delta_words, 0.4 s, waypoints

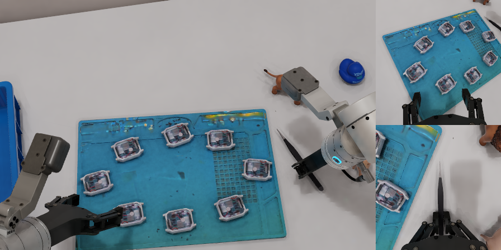R 202 900 402, -14 97 22, 85 0 52, 9. L -139 825 301, 43 72 55, 90 -26 -35, 72. Camera 911, 0 88 47, 100 0 0

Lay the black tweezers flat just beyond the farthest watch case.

R right 3 up 7 near 1 tipaway 0 close 7 L right 0 open 1
